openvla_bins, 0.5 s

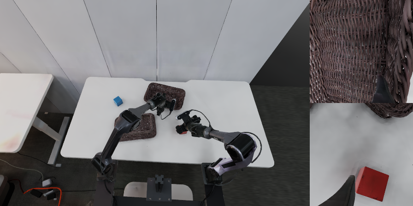R 197 131 1076, -9 -3 100, 87 -49 6, 98. L 55 24 1221, 12 20 97, -28 95 -16, 40. Camera 1105, -1 -53 -85

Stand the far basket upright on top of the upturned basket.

128 128 128 128 128 128 254 127 126 126 128 127 128 0
